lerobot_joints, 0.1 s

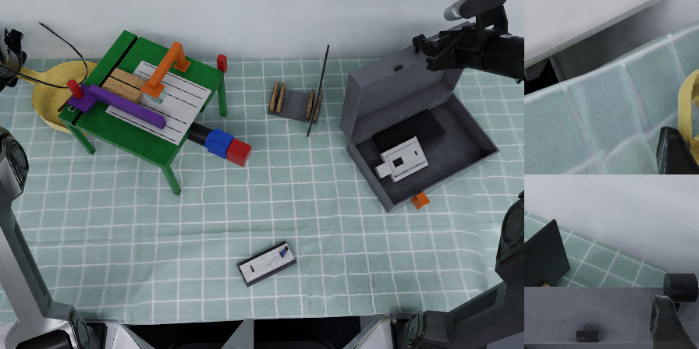R joints -19 102 -87 47 49 -67, 490 -330 254, 69 34 -64, 45 -89 2, 33. L joints 20 145 -128 7 48 -58, 571 525 49, 41 28 -87, 88 -35 31, 28. Camera 0 2 847, 37 -3 -93, -1 -100 3
{"right_j1.pos": -18.7, "right_j2.pos": 101.9, "right_j3.pos": -87.0, "right_j4.pos": 47.0, "right_j5.pos": 48.6, "right_j6.pos": -67.3, "right_grip.pos": 34, "left_j1.pos": 19.8, "left_j2.pos": 144.8, "left_j3.pos": -127.6, "left_j4.pos": 7.2, "left_j5.pos": 47.9, "left_j6.pos": -58.1, "left_grip.pos": 28}

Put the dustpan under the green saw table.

{"right_j1.pos": -19.0, "right_j2.pos": 102.5, "right_j3.pos": -87.1, "right_j4.pos": 47.2, "right_j5.pos": 48.8, "right_j6.pos": -67.0, "right_grip.pos": 34, "left_j1.pos": 20.3, "left_j2.pos": 144.1, "left_j3.pos": -128.3, "left_j4.pos": 7.9, "left_j5.pos": 48.1, "left_j6.pos": -58.2, "left_grip.pos": 0}
